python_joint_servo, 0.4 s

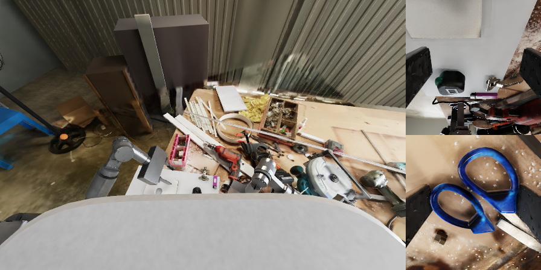R joints 119 -75 -135 -104 37 113 -94, 227 -205 15, -4 3 -100, 54 84 0, 70. L joints -96 -89 126 -120 -31 108 -132, 348 168 110, -7 -46 -88, 99 -15 -1, 72. Torso joints 428. Base. Camera 62 1 833, 61 -1 -79, -1 -100 0
right.servo_j([2.082, -1.306, -2.356, -1.814, 0.639, 1.966, -1.644])
right.gripper.move(0.070)
left.servo_j([-1.683, -1.555, 2.193, -2.093, -0.541, 1.886, -2.298])
left.gripper.move(0.072)
torso.move(0.428)
base.move(0.000, 0.000, 0.000)

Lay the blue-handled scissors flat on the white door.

right.servo_j([2.024, -1.283, -2.355, -1.939, 0.633, 2.016, -1.597])
right.gripper.move(0.028)
